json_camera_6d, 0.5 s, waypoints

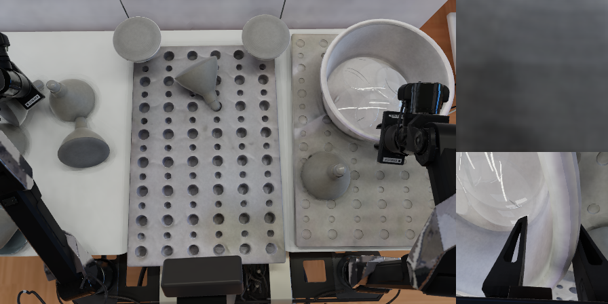R 340 -34 777, 3 -8 100, -9 99 8, 37. L -503 -163 880, -20 -10 97, -62 -75 -21, 31. Camera 868, 1 -20 -98
{"right": {"position": [0.340, -0.034, 0.777], "rotation": [0.995, 0.097, -0.025, -0.095, 0.992, 0.079], "gripper": 0.037}, "left": {"position": [-0.503, -0.163, 0.880], "rotation": [-0.756, 0.649, -0.089, -0.624, -0.754, -0.205], "gripper": 0.031}}

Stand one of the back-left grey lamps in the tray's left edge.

{"right": {"position": [0.312, -0.037, 0.697], "rotation": [0.998, -0.056, 0.010, 0.053, 0.976, 0.209], "gripper": 0.057}, "left": {"position": [-0.427, -0.204, 0.769], "rotation": [-0.874, 0.406, -0.268, -0.272, -0.864, -0.424], "gripper": 0.000}}
